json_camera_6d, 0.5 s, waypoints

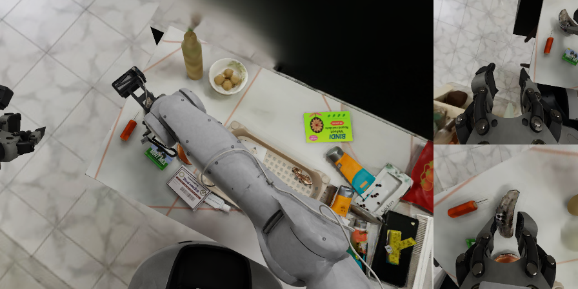R -149 -84 895, -31 -14 94, 74 -66 14, 36. L -396 -32 751, 14 -37 92, 97 24 -5, 40. Camera 888, 0 -21 -98
{"right": {"position": [-0.149, -0.084, 0.895], "rotation": [-0.601, -0.739, -0.304, 0.738, -0.659, 0.142], "gripper": 0.036}, "left": {"position": [-0.396, -0.032, 0.751], "rotation": [0.200, -0.897, -0.394, 0.970, 0.238, -0.050], "gripper": 0.040}}

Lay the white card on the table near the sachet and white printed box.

{"right": {"position": [-0.149, -0.084, 0.895], "rotation": [-0.606, -0.735, -0.305, 0.734, -0.664, 0.143], "gripper": 0.070}, "left": {"position": [-0.396, -0.033, 0.751], "rotation": [0.199, -0.897, -0.394, 0.970, 0.237, -0.050], "gripper": 0.041}}
